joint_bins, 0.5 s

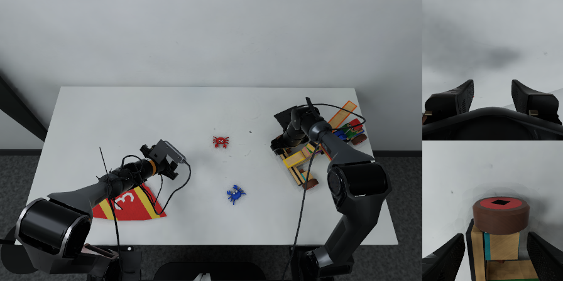R joints 8 113 -74 -4 53 -17, 372 -256 34, 3 -2 -100, 44 -90 3, 68. L joints -20 91 -32 48 -12 -28, 325 145 54, 56 -34 -75, 64 75 14, 52. Camera -4 14 884, 42 -1 -91, 1 -100 1

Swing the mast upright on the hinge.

134 109 117 127 149 127 174 128 128 128 128 128 128 134
